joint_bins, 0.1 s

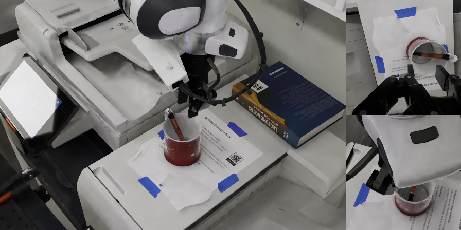R joints -5 8 -5 -132 7 139 -2, 504 -83 202, -3 7 -100, 26 96 6, 39. Camera 26 -515 832, 50 49 -71, 70 -71 0

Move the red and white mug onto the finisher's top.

128 132 128 130 130 130 126 114
